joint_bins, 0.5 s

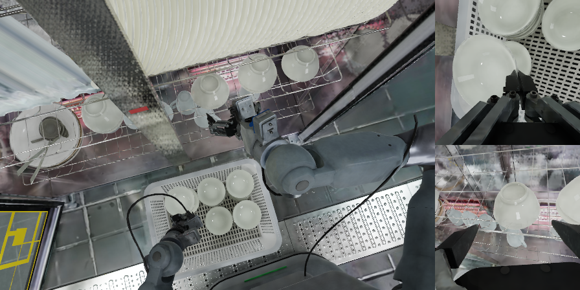R joints 18 54 -46 119 126 -14 78, 555 -8 570, 77 20 -61, 16 -98 -11, 101. L joints 82 -44 -13 -118 32 31 49, 326 206 175, 37 -23 -90, -93 -16 -34, 2. Camera 296 95 1318, 21 -7 -98, -32 -95 0

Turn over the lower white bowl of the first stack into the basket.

152 138 102 121 134 132 134 255 130 117 124 132 139 122 134 0
